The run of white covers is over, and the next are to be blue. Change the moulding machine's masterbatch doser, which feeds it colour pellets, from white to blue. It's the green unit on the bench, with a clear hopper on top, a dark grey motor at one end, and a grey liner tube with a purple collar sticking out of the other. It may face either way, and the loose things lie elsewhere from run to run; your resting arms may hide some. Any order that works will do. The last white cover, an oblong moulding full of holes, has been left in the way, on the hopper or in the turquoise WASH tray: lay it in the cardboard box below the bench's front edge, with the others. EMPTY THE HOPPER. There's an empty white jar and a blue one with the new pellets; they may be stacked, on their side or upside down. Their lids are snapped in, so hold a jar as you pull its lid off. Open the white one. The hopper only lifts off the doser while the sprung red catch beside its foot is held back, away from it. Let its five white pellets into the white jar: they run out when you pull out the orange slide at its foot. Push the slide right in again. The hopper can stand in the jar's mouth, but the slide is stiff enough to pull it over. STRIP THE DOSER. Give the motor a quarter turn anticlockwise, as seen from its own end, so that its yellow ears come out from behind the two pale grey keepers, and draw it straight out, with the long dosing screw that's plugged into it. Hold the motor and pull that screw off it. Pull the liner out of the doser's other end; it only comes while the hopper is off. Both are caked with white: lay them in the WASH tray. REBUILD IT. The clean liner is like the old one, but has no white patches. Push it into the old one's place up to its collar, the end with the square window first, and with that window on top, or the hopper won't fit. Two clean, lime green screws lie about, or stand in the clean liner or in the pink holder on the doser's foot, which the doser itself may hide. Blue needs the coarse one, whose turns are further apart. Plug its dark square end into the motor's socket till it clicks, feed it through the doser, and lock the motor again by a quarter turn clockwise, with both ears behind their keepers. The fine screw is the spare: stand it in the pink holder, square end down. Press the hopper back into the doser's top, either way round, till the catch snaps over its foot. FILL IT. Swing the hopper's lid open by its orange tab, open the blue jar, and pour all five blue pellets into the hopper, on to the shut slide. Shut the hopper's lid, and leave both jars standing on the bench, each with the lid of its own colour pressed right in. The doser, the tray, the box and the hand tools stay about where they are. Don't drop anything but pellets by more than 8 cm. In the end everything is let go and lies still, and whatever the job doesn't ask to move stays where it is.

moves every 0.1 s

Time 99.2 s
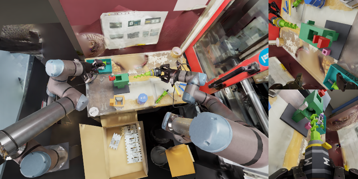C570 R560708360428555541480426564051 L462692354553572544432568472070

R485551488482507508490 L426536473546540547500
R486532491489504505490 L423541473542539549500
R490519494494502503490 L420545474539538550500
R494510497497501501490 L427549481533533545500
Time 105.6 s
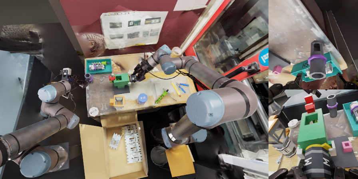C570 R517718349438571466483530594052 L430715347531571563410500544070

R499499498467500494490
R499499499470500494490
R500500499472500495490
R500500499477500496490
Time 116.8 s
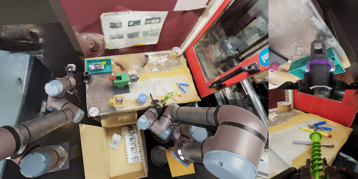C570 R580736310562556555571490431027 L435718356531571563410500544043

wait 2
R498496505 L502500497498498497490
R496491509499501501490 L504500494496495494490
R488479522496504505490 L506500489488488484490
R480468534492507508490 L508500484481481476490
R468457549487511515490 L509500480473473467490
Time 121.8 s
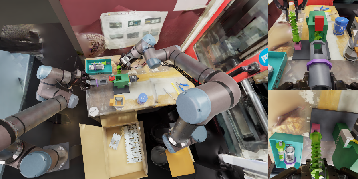C570 R491711367442580483528500404027 L449716337569571512517500401043

R501511500
R501508500
R501506500
R501504500
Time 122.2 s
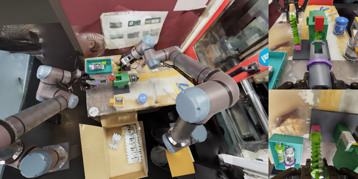C570 R491713367442580483528500404027 L449716337569571512517500401043

R501502500
hold
hold
hold
R501500500500500500514 L503502499501499499490
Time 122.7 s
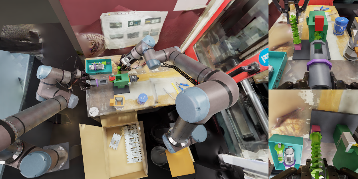C570 R491713367442580483528500404027 L449716337569571512517500401043

R501499500500500500514 L505504498
R500499500500500500514 L511504500
R500499500500500500514 L515504501
R504493501500500500513 L519503502
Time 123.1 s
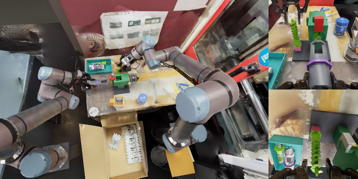C570 R492713367442580483528500404041 L450717337570571513518500402043

R508487503 L521502503
R518473505500501499540 L522501504
R527459508500501499540 L522500505
R530454488496508490540 L517500504
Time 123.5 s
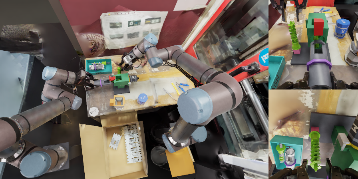C570 R494710368442580483528499404040 L455717337570571513518500402043

R530452468492515481540 L512500503
R522462442490528470537 L507500502
R513472422490539461522 L504500502
R505482414496548459508 L502500501
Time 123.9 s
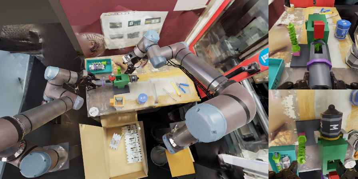C570 R501699356458590485507487401083 L458717338570571513518500402043

R501490411502555459508
R498494414511559465500
R496496417518562471500
R494497419526564481500
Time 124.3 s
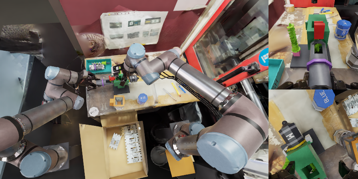C570 R501698339483599498467493406088 L458717338570571513518501402043

R492498420532565488500
R491499418537565499500
R490499415542565508500
R488501410544563519500
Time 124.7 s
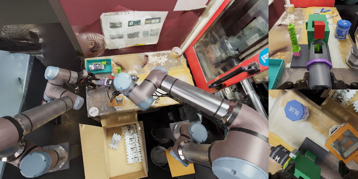C570 R499699320501596528425520437088 L458717338570571513518501402043

R487502404546561528500
R487509407543553533500
R487515411540546536500
R489520431532535532500
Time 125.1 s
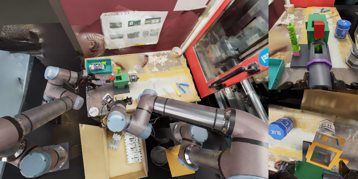C570 R497700304504585553406520474088 L458717338570571513518501402043

R491523453525526527500
R494518472516516519500
R497512486509509512500
R498507493505504507500
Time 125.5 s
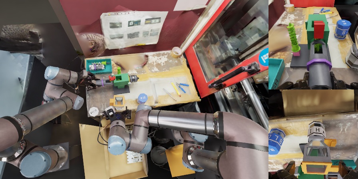C570 R495705293500572569400502497088 L458717338570571513518501402043

R499504497502502503500
R499502498
hold
hold
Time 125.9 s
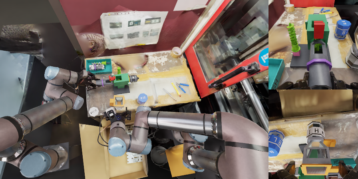C570 R494706292499571570400501498088 L458717338570571513518501402043

hold
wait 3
L504500501
L508500502
L513500503
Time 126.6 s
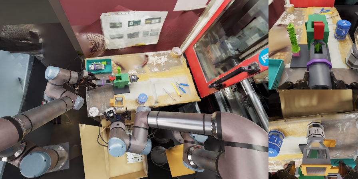C570 R494706292499571570400501498088 L459717338570571513518501402043

L517501504
L520501505
L522501505
L523500505
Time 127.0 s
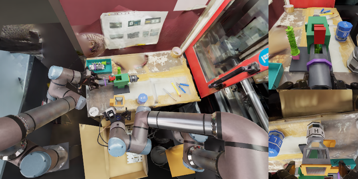C570 R494706292499572570400501498088 L463717339570571513518501402043

L524500505
L524500505
L524500505
L524500505
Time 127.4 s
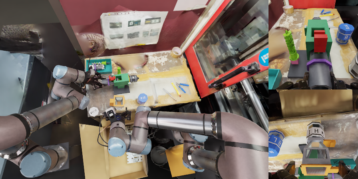C570 R494706292499572570400501498088 L469717340570571513518501402043

L524500504
L522500504
L519500504
L516500503
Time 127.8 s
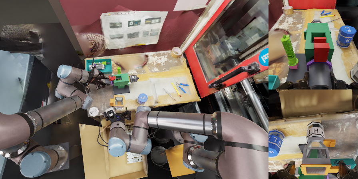C570 R494706292499572570400501498088 L474717341570571513518501402043

L514500503
L510500502
L506500501
L504500501
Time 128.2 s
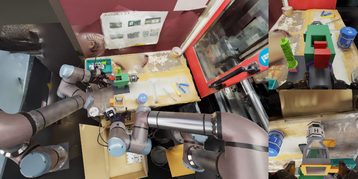C570 R494706292499571570400501498088 L477717342570571513518501402043

hold
hold
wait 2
R500504503 L500500500500500500527
R500508507 L500500499500500500527
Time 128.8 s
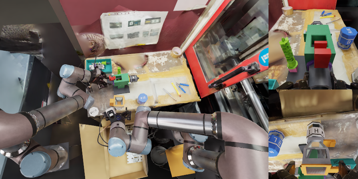C570 R494706292499571570400501498088 L477717342569571513518500402043

R500516515 L500500499500500500527
R500525522 L500500499500500500527
R499528525 L495495499500500500521
R499529526 L490491498500500500507
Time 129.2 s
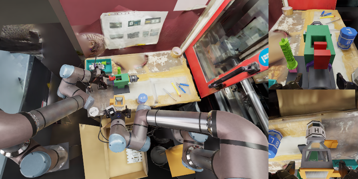C570 R494710297499571570400500498088 L477717342570571513518501402070

R499525523 L478479495500500500518
R500521519 L468469493499500501518
R500515513 L456468477494498506518
R500510508 L447470462489495511517
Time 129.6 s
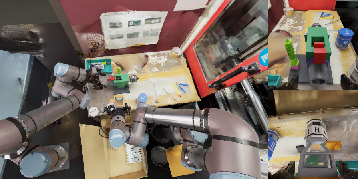C570 R494715302499571570400500498088 L470711340568572512518499402086

R500506504499500500460 L448489440483491520500
R500504502499500500460 L451507423478488527500
R500502501499500500460 L457524411478485535500
L462536404478484541500
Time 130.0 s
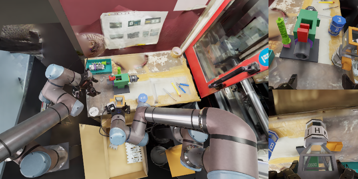C570 R494716302499572570400500498077 L460709326555583506526490404088

R500500500500500500460 L465546403484484544500
R500500500500500500460 L467552404489484545500
R500493499500500500460 L471557419494487539500
R500485499500500500460 L475559433498490533500
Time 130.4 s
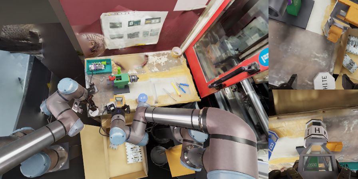C570 R494717303499572569400500498069 L451723301518598498544490411088

R500473499 L481552454501493524500
R499461500499499499490 L487544470501496517500
R499449505492492493490 L492530483501498510500
R499442511485484487490 L495519491501499506500
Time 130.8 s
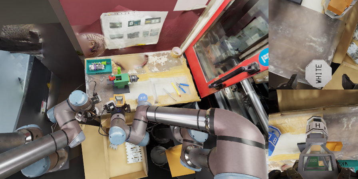C570 R494710303500574568400503496069 L448733292502600500549499413088

R500440522476471481490 L497511496501499503500
R500440532468460478490 L498506498
R500445540465449481490 L499503499
R500449544463442486490
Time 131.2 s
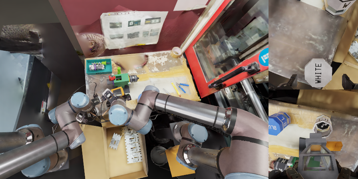C570 R494697310497588547407516465069 L447735291500600500550500413088

R500453547466436496490
R499456548469433505490
R499457551477431516490
R498458553482429525490
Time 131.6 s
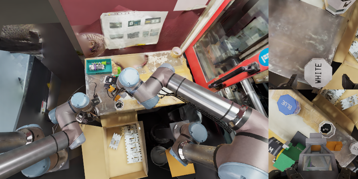C570 R494689320482597516436501423069 L447735291500600500550500413088

R498458559493429535490
R498458565501430543490
R498468567509438546490
R498477569516445548490
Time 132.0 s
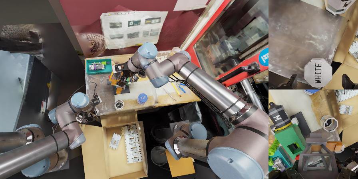C570 R493682332455589494483485403069 L447735291500600500550500413088

R499491557517458542490
R500503543516469533490
R501506527512481522490
R501506514507490513490
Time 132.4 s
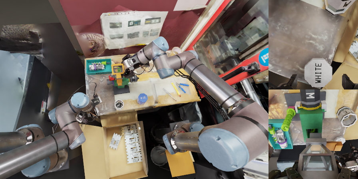C570 R493681344433574488515497401069 L447735291500600500550500413088

R501503506504495507490
R500501502502498503490
hold
hold
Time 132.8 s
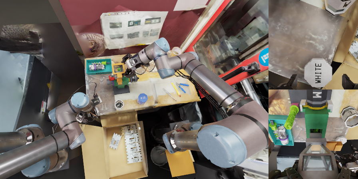C570 R493682345431571488518501402069 L447735291500600500550500413088

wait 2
R500503499499500499490
R501506499
R501510499
R501514500
R501517500
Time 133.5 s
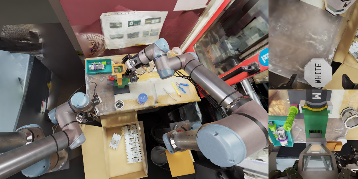C570 R494683345431571487518500402069 L447735291500600500550500413088

R501518500
R501518500
R500517500
R500516501
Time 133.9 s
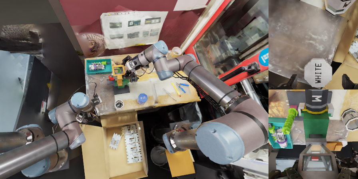C570 R494688345431571487518500402069 L447735291500600500550500413088

R500516500
R501516500
R501515500
R501511500
